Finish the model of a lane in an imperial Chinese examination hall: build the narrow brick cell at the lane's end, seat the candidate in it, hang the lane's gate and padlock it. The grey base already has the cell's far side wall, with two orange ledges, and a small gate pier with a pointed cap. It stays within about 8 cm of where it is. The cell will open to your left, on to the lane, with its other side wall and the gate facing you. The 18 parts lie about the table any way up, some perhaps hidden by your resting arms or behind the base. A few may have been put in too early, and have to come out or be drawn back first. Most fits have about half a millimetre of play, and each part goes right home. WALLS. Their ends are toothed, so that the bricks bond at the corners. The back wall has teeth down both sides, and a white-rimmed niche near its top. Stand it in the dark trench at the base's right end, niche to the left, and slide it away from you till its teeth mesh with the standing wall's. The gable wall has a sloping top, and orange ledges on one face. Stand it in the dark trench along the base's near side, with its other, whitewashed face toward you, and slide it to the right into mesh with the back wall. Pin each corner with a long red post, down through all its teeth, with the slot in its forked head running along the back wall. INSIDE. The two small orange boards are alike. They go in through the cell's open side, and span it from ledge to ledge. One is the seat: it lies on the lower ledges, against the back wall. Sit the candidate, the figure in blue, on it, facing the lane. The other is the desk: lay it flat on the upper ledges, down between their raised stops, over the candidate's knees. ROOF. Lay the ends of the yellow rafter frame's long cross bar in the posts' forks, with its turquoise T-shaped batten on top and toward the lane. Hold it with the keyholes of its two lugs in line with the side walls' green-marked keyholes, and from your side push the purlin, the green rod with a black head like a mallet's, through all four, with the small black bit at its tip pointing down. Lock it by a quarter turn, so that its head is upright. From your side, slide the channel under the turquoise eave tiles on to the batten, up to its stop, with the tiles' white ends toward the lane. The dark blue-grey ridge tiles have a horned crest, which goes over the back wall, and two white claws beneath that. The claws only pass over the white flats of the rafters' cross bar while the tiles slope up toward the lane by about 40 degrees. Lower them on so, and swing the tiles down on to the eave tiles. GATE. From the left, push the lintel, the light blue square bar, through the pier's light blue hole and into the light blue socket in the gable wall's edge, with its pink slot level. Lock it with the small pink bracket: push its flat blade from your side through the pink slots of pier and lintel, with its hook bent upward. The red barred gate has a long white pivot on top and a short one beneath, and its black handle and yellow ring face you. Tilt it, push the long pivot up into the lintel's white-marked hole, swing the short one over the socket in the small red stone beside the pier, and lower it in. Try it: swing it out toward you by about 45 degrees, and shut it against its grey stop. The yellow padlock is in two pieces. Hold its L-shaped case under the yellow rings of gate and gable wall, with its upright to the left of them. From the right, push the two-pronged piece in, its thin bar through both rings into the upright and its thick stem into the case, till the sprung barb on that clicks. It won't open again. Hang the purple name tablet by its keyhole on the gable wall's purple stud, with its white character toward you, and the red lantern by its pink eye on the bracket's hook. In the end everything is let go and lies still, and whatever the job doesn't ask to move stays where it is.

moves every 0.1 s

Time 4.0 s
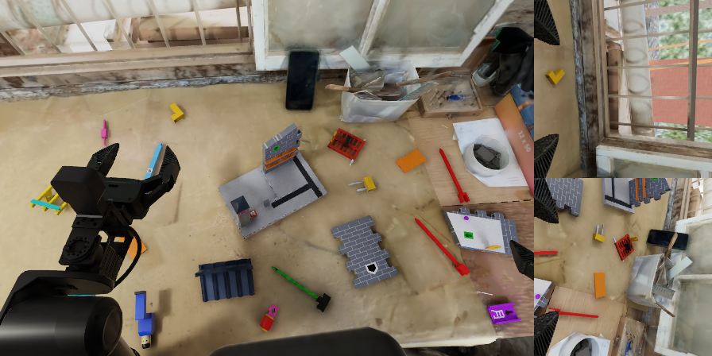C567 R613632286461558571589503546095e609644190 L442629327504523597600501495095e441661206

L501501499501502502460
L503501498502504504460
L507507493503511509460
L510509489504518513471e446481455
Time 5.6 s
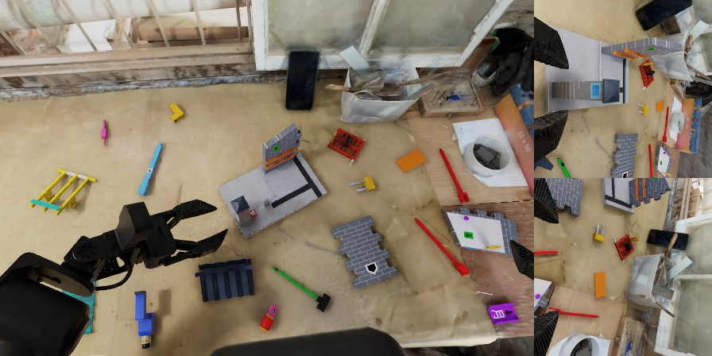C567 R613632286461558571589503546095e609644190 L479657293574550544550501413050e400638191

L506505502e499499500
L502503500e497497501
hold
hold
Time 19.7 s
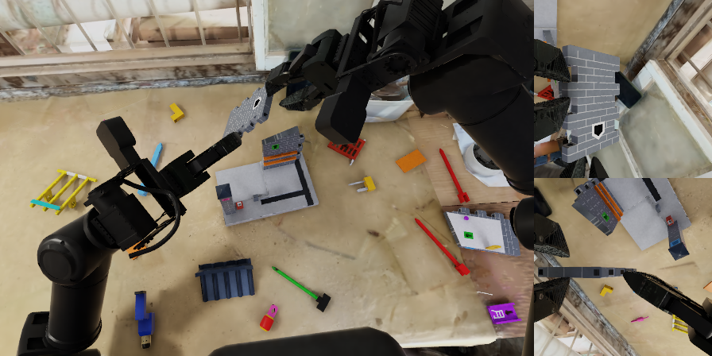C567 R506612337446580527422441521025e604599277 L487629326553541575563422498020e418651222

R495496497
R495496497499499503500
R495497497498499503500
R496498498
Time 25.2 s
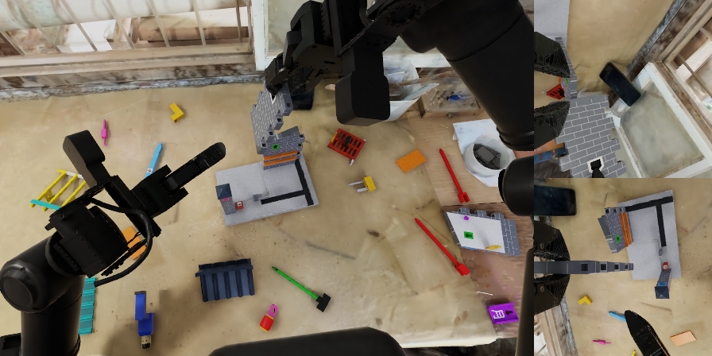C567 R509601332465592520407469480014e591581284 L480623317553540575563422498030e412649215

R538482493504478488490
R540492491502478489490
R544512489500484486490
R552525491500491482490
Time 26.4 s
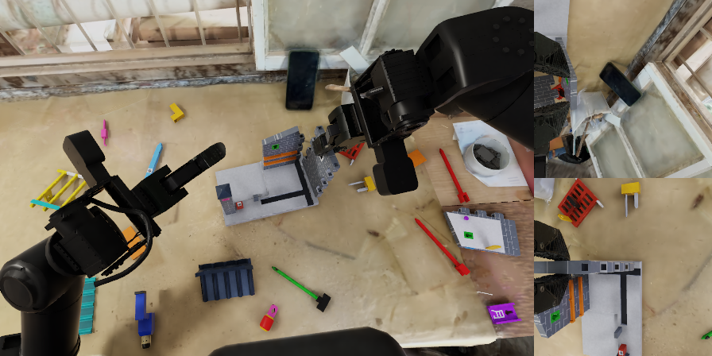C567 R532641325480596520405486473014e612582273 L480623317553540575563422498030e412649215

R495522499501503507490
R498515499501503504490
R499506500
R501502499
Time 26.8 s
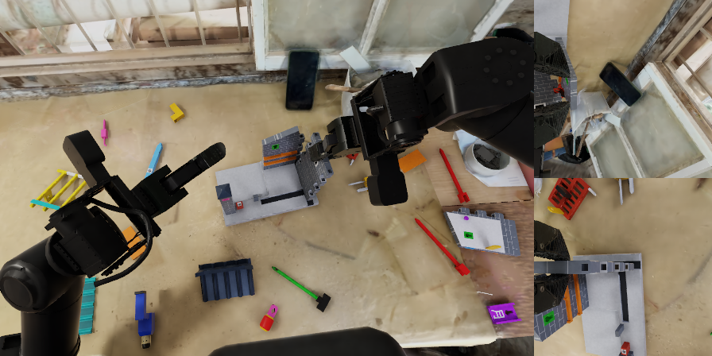C567 R531646325476595521405481476014e615586271 L480623317553540575563422498030e412649215

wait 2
R500501501
hold
R500503501
R500504501
R500504500
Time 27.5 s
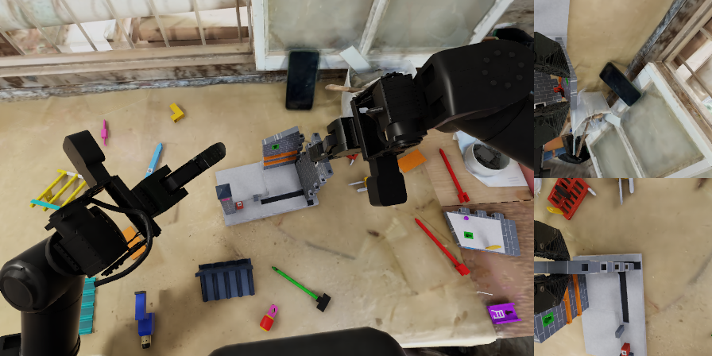C567 R531647325476595522405481476014e615587271 L480623317553540575563422498030e412649215

R500504500
R501503500
R502502500
R503501501
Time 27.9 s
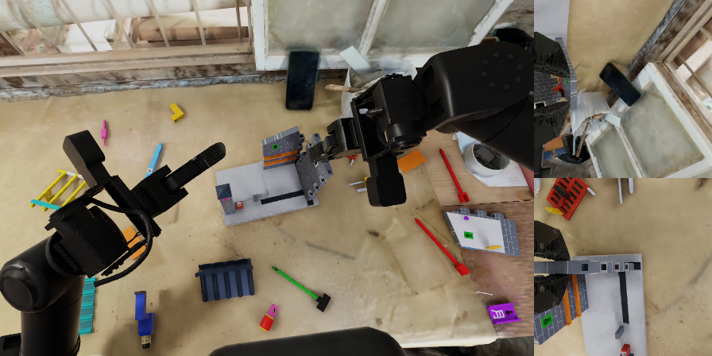C567 R531647325476595522405481476014e615587271 L480623317553540575563422498030e412649215

R503501501
R500501500500500498490
R497501499501500495490
R494501498501499493490
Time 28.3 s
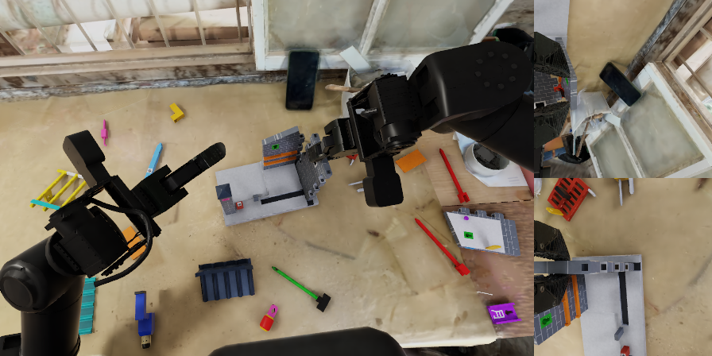C567 R530647325479595522404485476014e613587272 L480623317553540575563422498030e412649215

R493501498501499492490
R493501498502500492490
R493501498502500492490
R494500499502499493490
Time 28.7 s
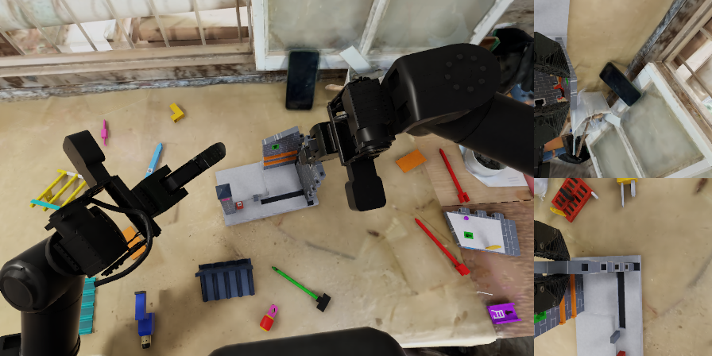C567 R527647324489596524403495476014e608586276 L480623317553540575563422498030e412649215

R494501499502499493490
R496502499501500496490
R498503499
R499502502
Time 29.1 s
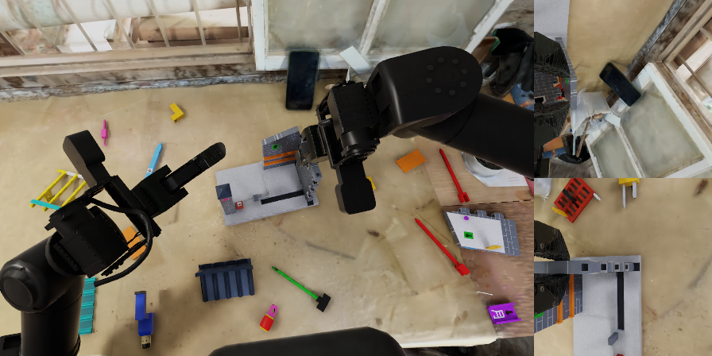C567 R526648324493596525403499475014e606585277 L480623317553540575563422498030e412649215

R499501503
R499500503
hold
hold
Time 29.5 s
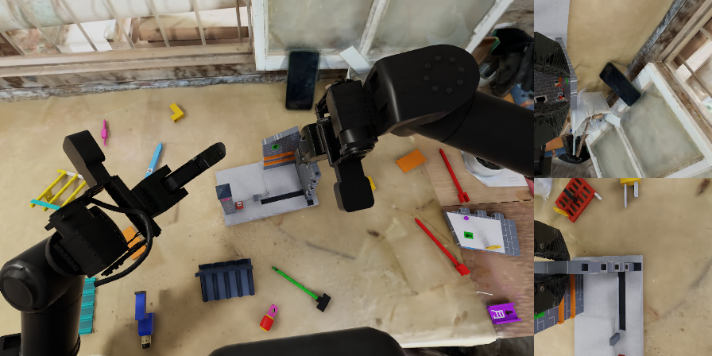C567 R526648325493596525403499476014e605585278 L480623317553540575563422498030e412649215

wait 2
R500500501
R499500503
R499500505
R499500506
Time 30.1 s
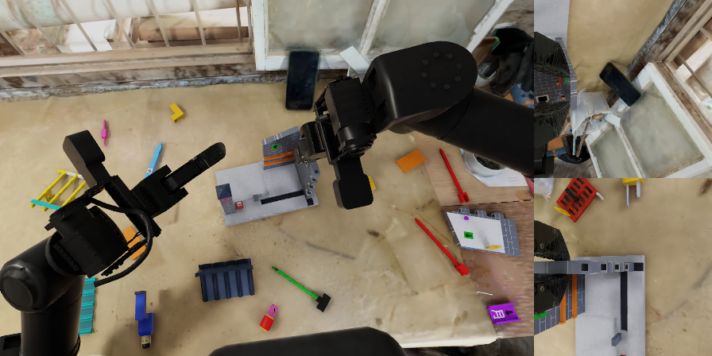C567 R525648326493597525403500475014e604585278 L480623317553540575563422498030e412649215

R498500507
R498501506
R498501506501500500490
R499500506
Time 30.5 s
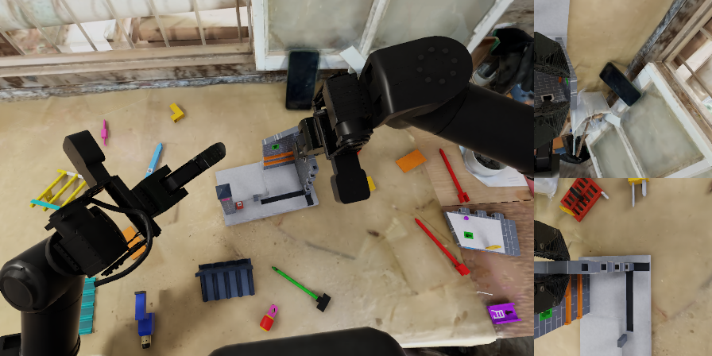C567 R525648328493596526403500475014e603585279 L480623317553540575563422498030e412649215

R499500503
R500500501
hold
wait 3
R500500500500500500514
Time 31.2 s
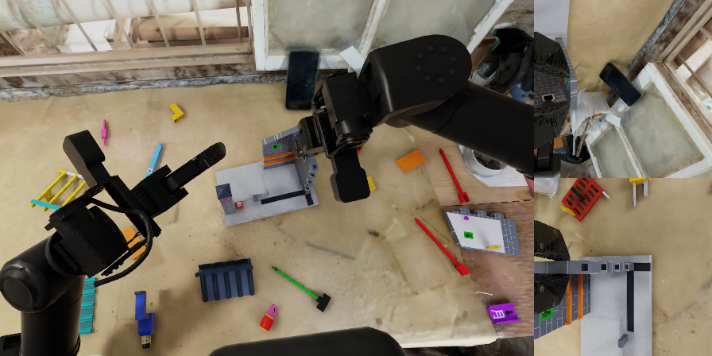C567 R525648329493596526403500475014e602585279 L480623317553540575563422498030e412649215

R500500500500500500512
R500500500499500500510
hold
hold
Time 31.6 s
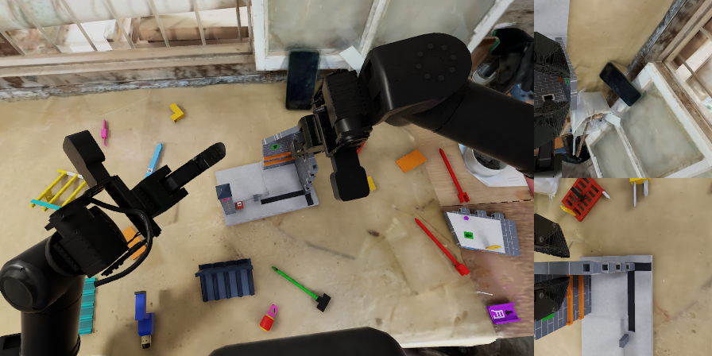C567 R525648329493596526403500475024e602585279 L480623317553540575563422498030e412649215

hold
hold
R500497499
R501494498
R501490498
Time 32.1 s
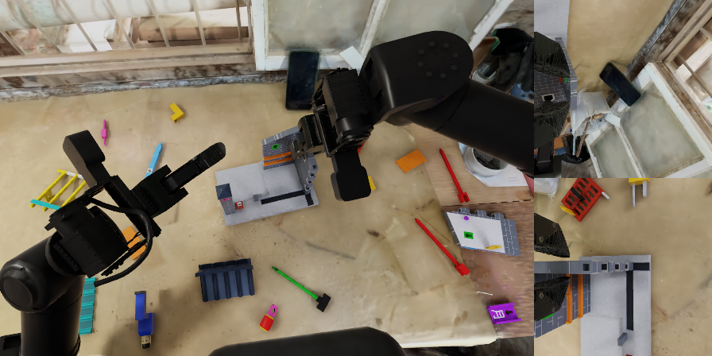C567 R525647328493597525403500475025e602584279 L480623317553540575563422498030e412649215

R501487497
R502483497
R502480497
R502483498
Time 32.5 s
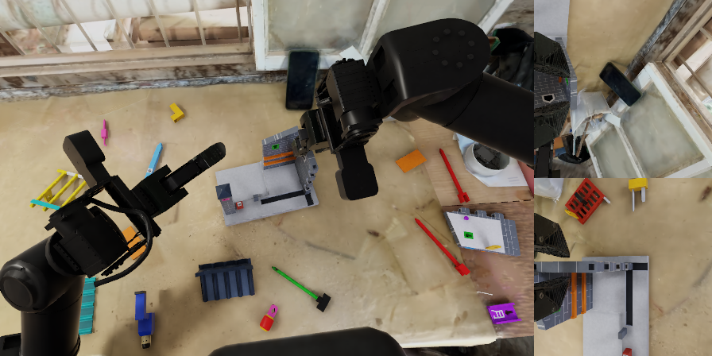C567 R525641326493597525403500475025e603582279 L480623317553540575563422498030e412649215

R501488499
R501495500
R501498501
hold
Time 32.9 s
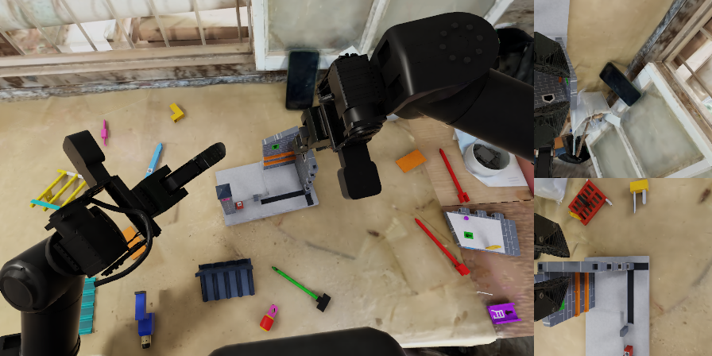C567 R525639326493597525403500475025e604581278 L480623317553540575563422498030e412649215

hold
R503494500501500502506
R506489500502500504506
R518484494505498507500
R529483488507496509500
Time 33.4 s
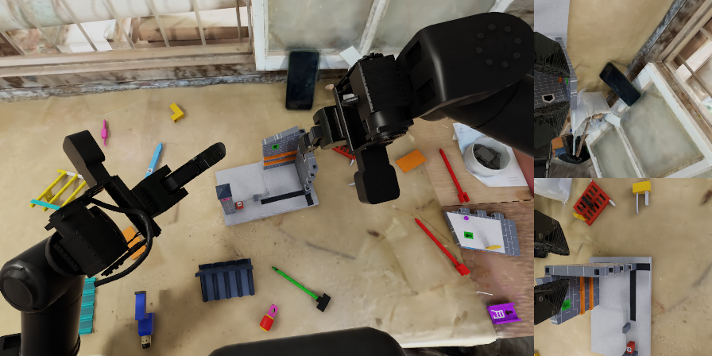C567 R529634324485595529404494472030e611581273 L480623317553540575563422498030e412649215

R545494478508492507500
R554506471509488505500
R557518465509486502500
R556523463509486499500
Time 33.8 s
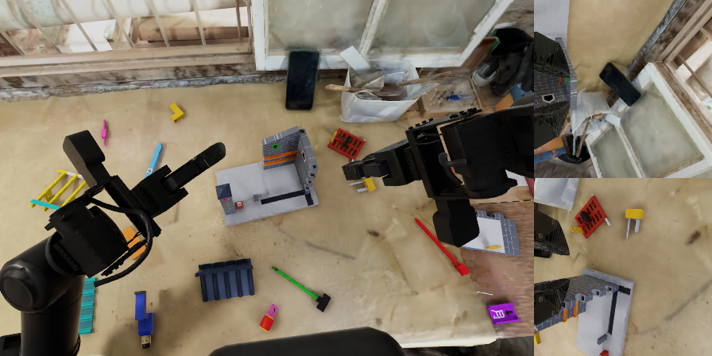C567 R548637313472589537412493452030e631583251 L480623317553540575563422498030e412649215

R551526462507488497500
R548526463506489497500
R546525463505492497500
R547523462504495496500
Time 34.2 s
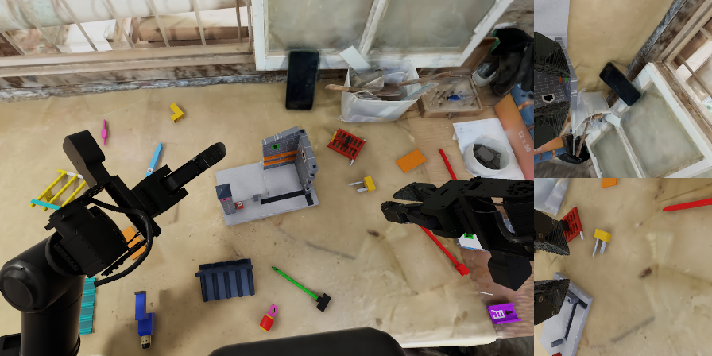C567 R566647299469586541421501438030e640581222 L480623317553540575563422498030e412649215

R549521460502498497500
R552520458501501498500e489478409
R555516459500506499500e478475410
R558518453496509498500
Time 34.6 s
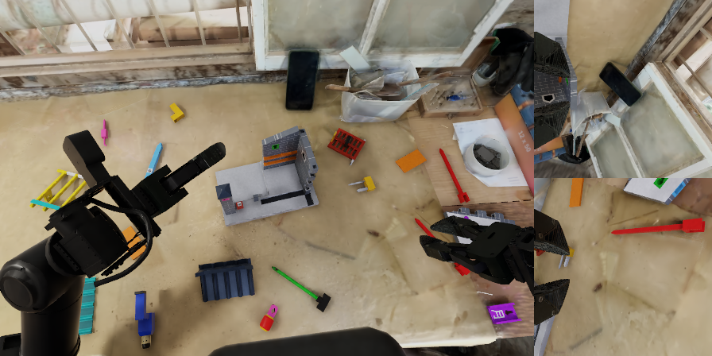C567 R586654284471586543421504439030e637574189 L480623317553540575563422498030e412649215

R558516457496511500500
R557515462496512501500
R553519469496508501500e474482466
R548523474496504501500e483481483
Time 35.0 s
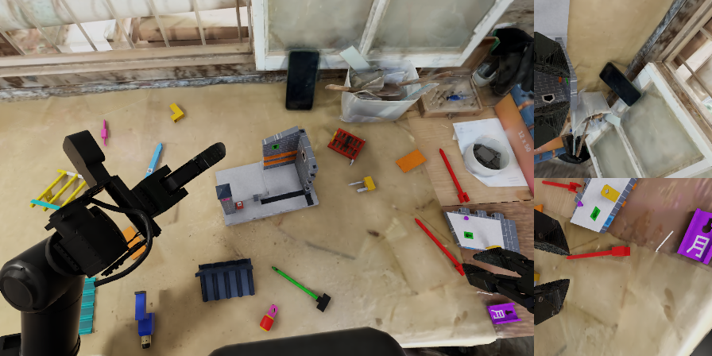C567 R608660272475587542415502447030e627570170 L480623317553540575563422498030e412649215

R536527478496501501500
R526526486497498501500
R513520494498497501500
R507515498498497501500
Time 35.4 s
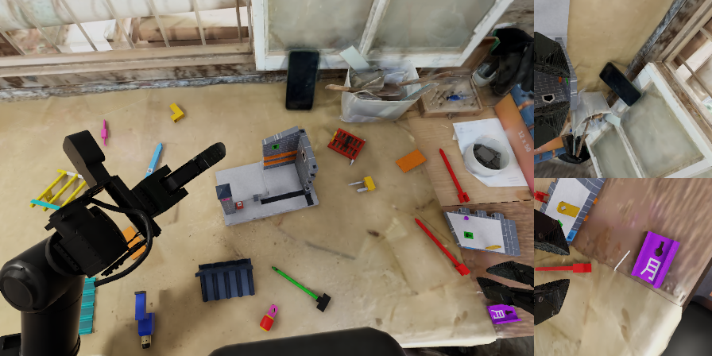C567 R617669268474588539417499445030e626569170 L480623317553540575563422498030e412649215

R501507499
R501503499e501495503
Re500495502
hold
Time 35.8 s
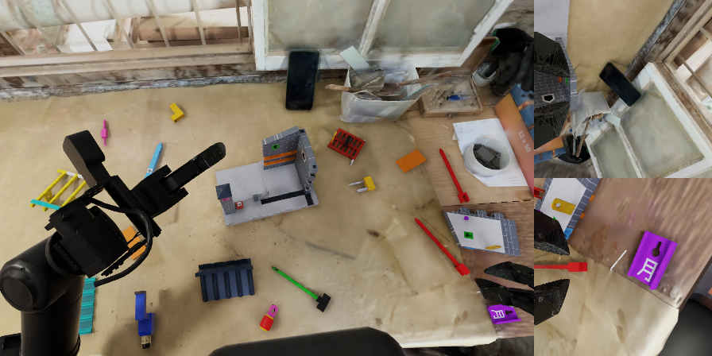C567 R617670267472588538417498444030e627568171 L480623317553540575563422498030e412649215

hold
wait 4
R499505503
R497509505
R494514505
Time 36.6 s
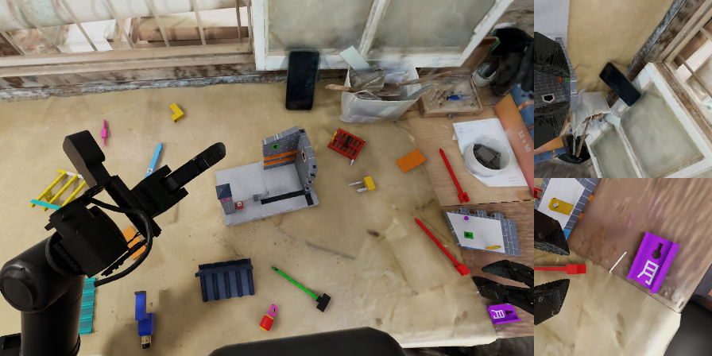C567 R617672269473588538417499444030e629569173 L480623317553540575563422498030e412649215

R494515506500501500500
R495514505
R495512504
R497509503
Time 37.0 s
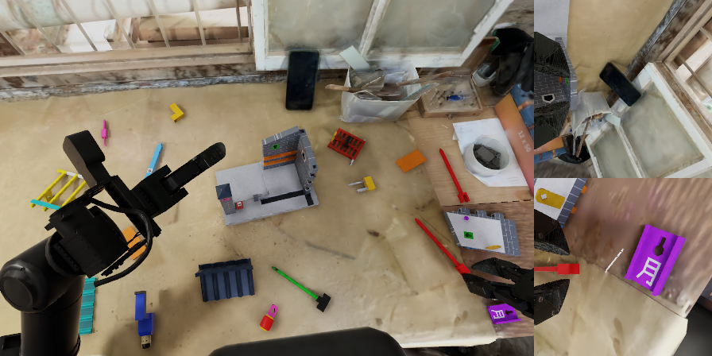C567 R615677271473588538417499445030e631571176 L480623317553540575563422498030e412649215

R497506503e504498508
R498503502500500500470e502497505
R499502499499500500470
R500501499500500500479
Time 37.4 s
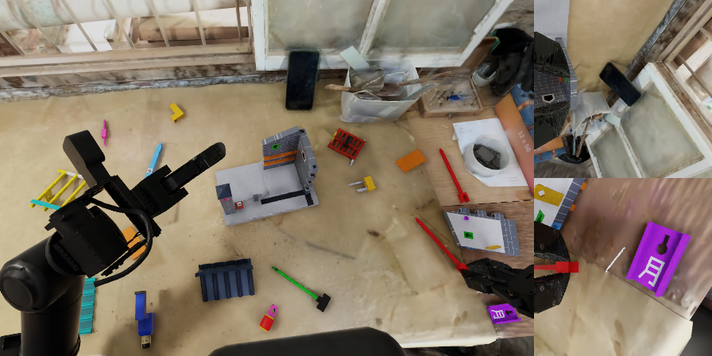C567 R614678272473588538417499445013e632571178 L480623317553540575563422498030e412649215

R500501499500500500488
R500501498500500500488
R501500498500500500488
hold
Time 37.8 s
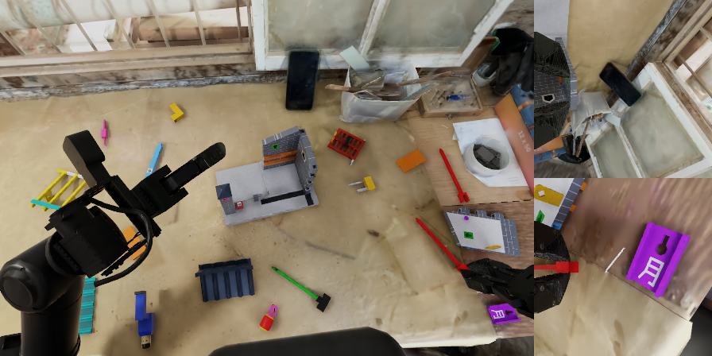C567 R615678272473588539417499445013e632571178 L480623317553540575563422498030e412649215

hold
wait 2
R499495500
R499490500
R499484502500500501490
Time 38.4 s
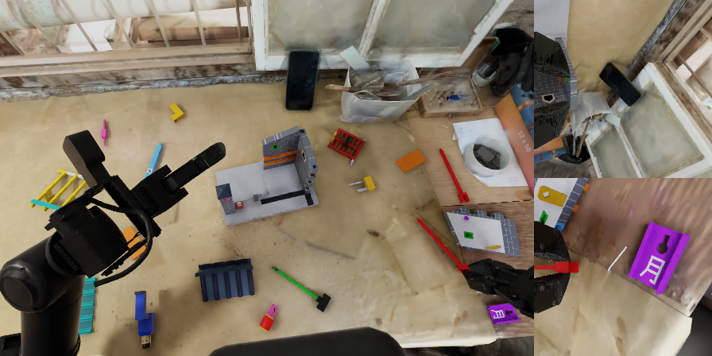C567 R614676271473588538417498445013e631570177 L480623317553540575563422498030e412649215

R499481503500501502490
R493484509501507507490
R486489515502512512490
R478488525501517516490e506506508
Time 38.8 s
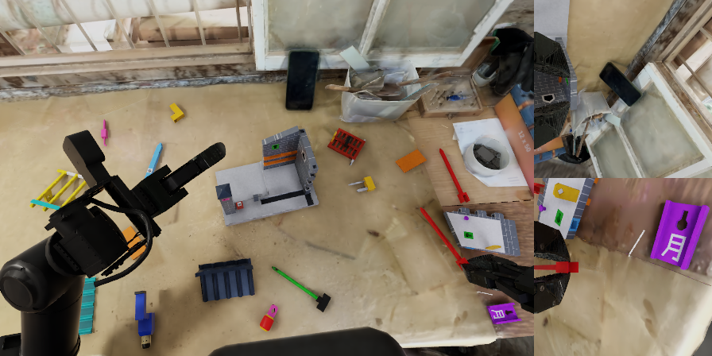C567 R609670275466584542411486456013e631571176 L480623317553540575563422498030e412649215

R471484531500520519490e509506514
R468480533498519518490
R468479533497518518490
R465474536497517517490
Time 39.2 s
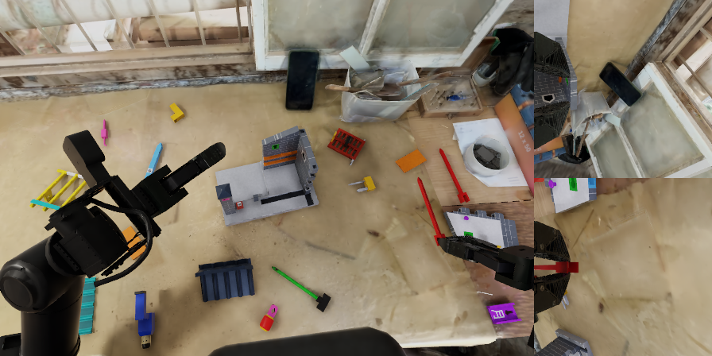C567 R596663287458576550410460485013e635574183 L480623317553540575563422498030e412649215

R465473536496517517490
R463470537494515517490e511499530
R464469537492514518490e511498534
R463468535490511517490
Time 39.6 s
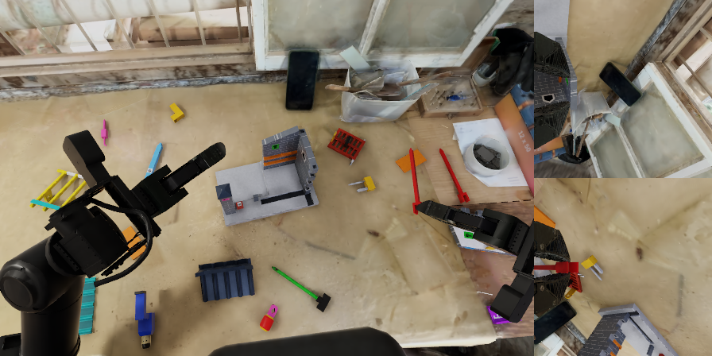C567 R581651301451570552423437511013e639575195 L480623317553540575563422498030e412649215

R463467534488510517490
R463464535486508517490
R463464534484505516490
R463462533481503514490
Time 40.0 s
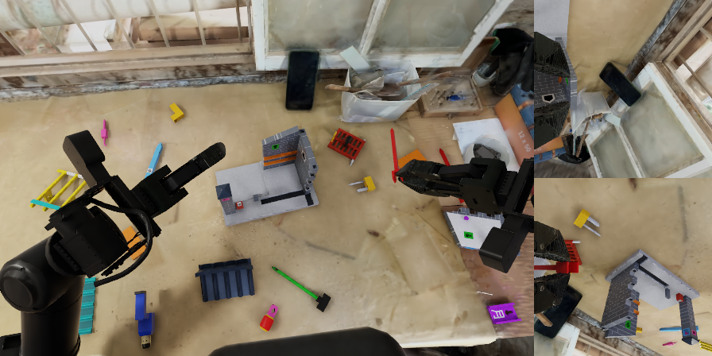C567 R567637313441569542442428537013e641580213 L480623317553540575563422498030e412649215

R461461533478501514490
R458458534474499513490
R456458534471498511490
R452456533469498510490
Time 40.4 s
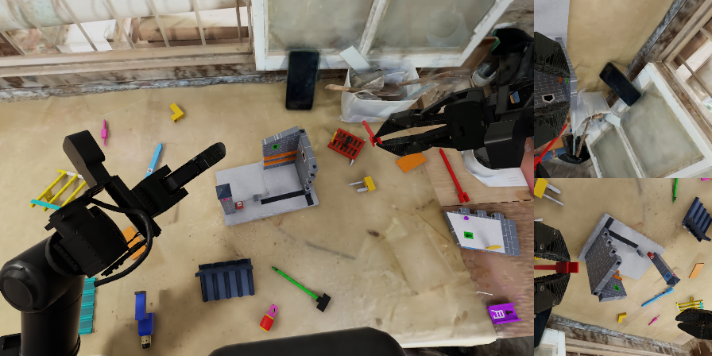C567 R552623324430570512453442566013e635587242 L480623317553540575563422498030e412649215

R451456532468498508490
R450458530468500507490e446509578
R449459528467501506490e439502570
R451468521470504506490
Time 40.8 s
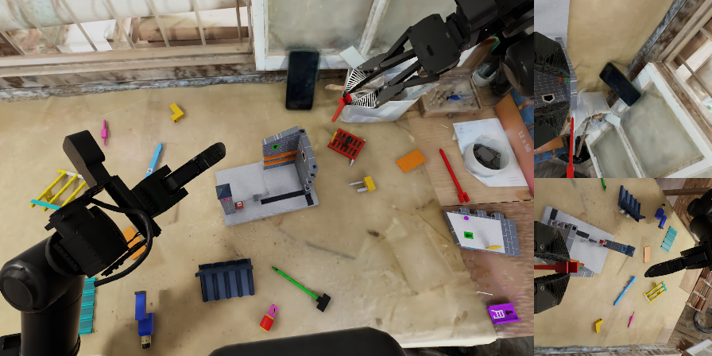C567 R535608335424563481459477588013e617589269 L480623317553540575563422498030e412649215

R456475518474508504490
R468483510481509504490
R477491505486509505490
R488498501492507504490
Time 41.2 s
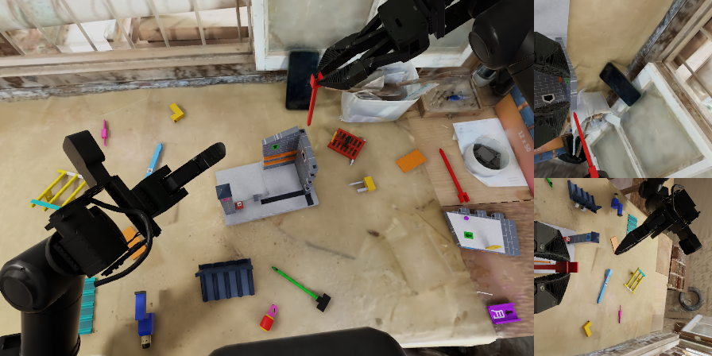C567 R523603339418552476472499596013e607587277 L480623317553540575563422498030e412649215

R493501498496504503490
R498500498
hold
R499498499
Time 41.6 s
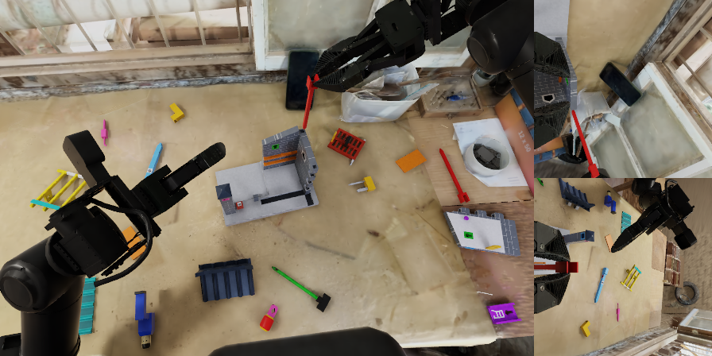C567 R522604339417550477474501597013e608588276 L480623317553540575563422498030e412649215

R499498499
R500498499
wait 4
R499501500
R499502500
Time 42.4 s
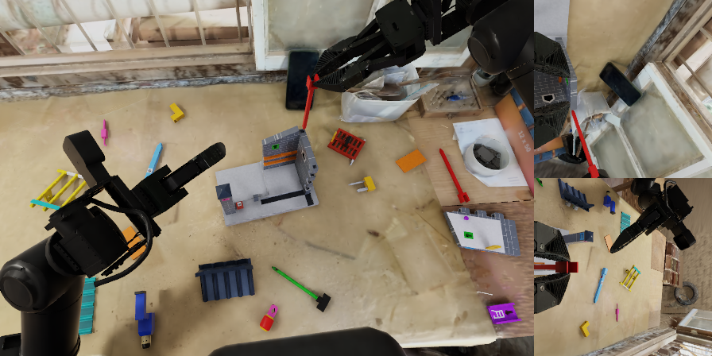C567 R522604339417550477474501597013e608588276 L480623317553540575563422498030e412649215

R499503500
R499504500
R500505500
R500506500
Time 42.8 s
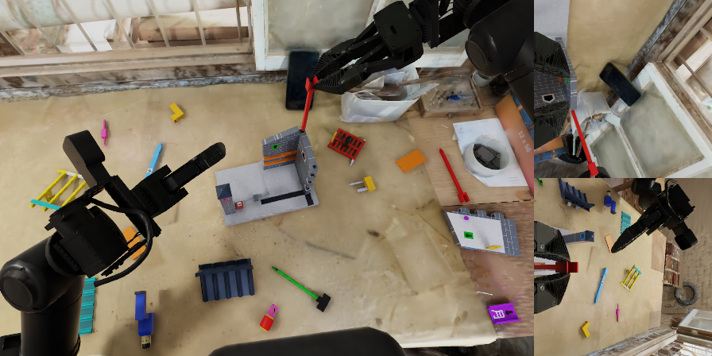C567 R522605339416550477474501597013e608589276 L480623317553540575563422498030e412649215

R500506501
R500507500
R500507500
R500507500
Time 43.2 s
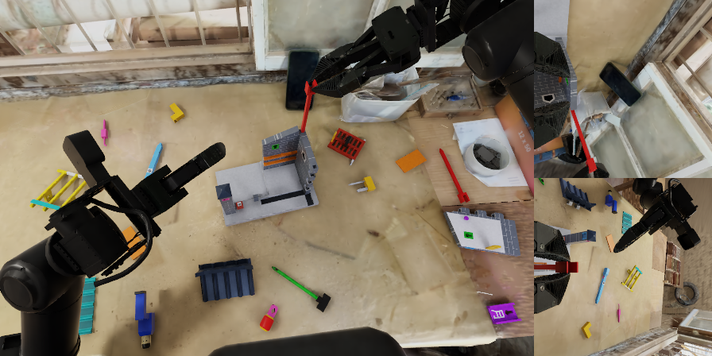C567 R522607339416550477474501597013e608590276 L480623317553540575563422498030e412649215

R500506501
R501506501
R501505500
R501503500
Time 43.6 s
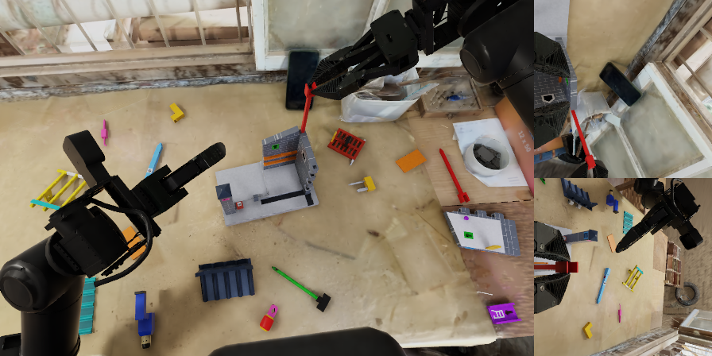C567 R522608339416550477474501597013e608590276 L480623317553540575563422498030e412649215

hold
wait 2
R500504501
R500507501
R501510500
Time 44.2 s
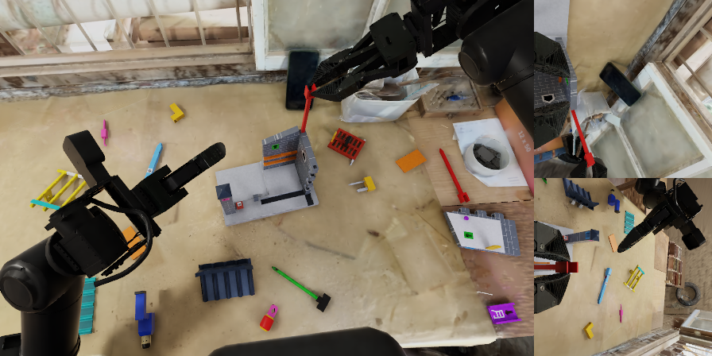C567 R522610339416550477474501597013e608591275 L480623317553540575563422498030e412649215

R501511500500500501490
R501512500
R501512500
R502511501500501501490
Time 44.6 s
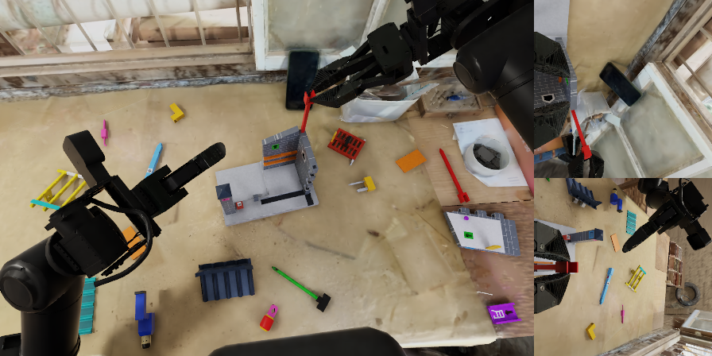C567 R522614339416549477474500597013e609593275 L480623317553540575563422498030e412649215

R502511501
R501511500
R500511500
R500510500
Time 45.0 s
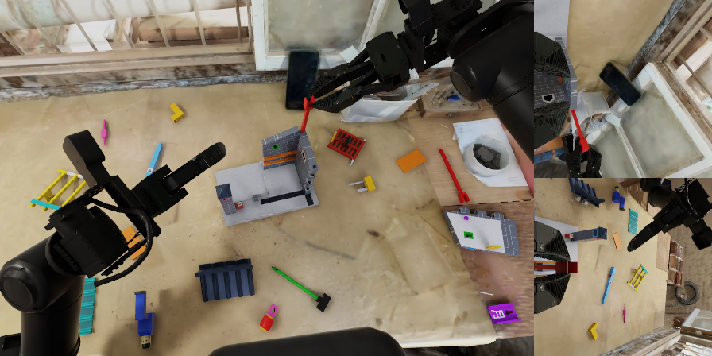C567 R522618339415548478474499597013e610595274 L480623317553540575563422498030e412649215

R500510500
R501509501
R501507500
R501502501
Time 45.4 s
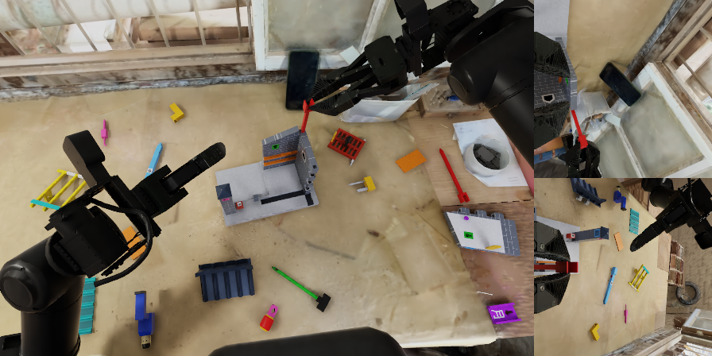C567 R522620339415548478474500597013e610596274 L480623317553540575563422498030e412649215

R501502501
R501502501
R501502501
R501502501
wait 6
R500506500
R500510500
R500515500
R500518500
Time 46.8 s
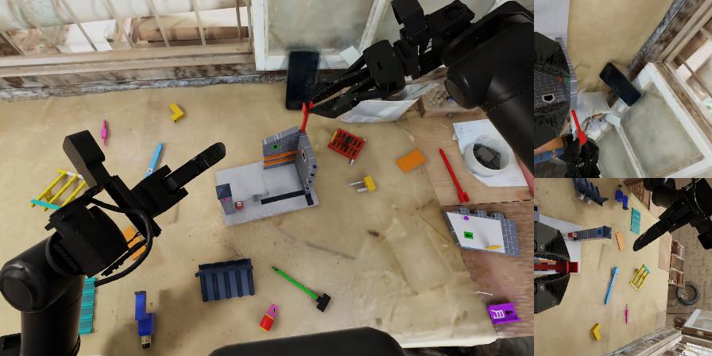C567 R522622339415548478474499597013e609597274 L480623317553540575563422498030e412649215

R500519500
R500520500
R500519500499500498490
R500519500
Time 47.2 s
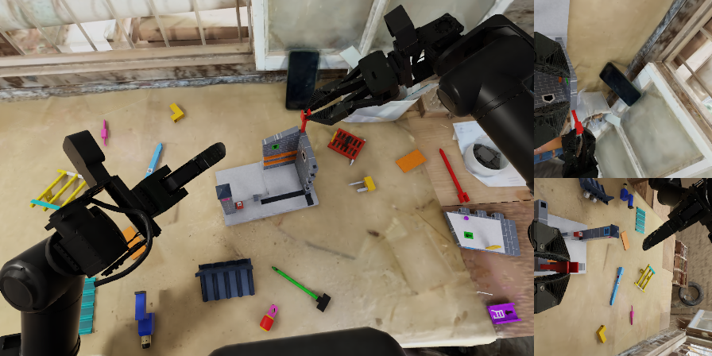C567 R522629339416549477474500597013e609600274 L480623317553540575563422498030e412649215

R500518500
R500517500
R500517500
R500516500
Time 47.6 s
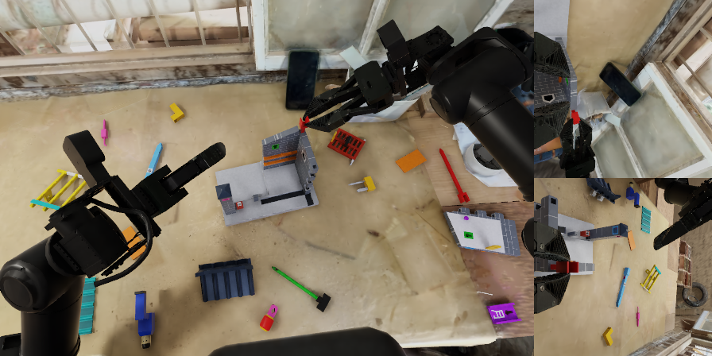C567 R522635339416549477474500597013e608602274 L480623317553540575563422498030e412649215

R500513500
R500510500
R500508500
R500508500
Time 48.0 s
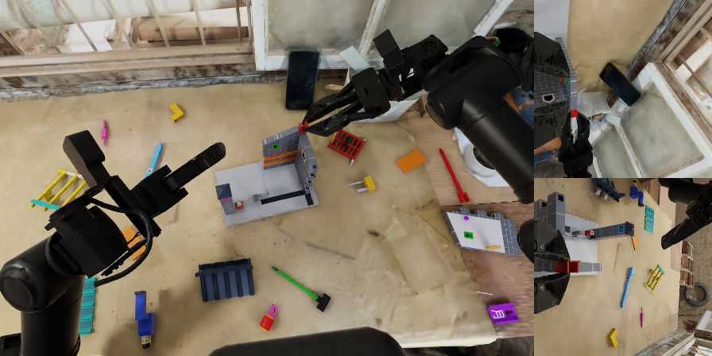C567 R522639339416549477474500597013e608603273 L480623317553540575563422498030e412649215

R500504500
R500500500
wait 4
R500500500500500499514
R500500500500500499512
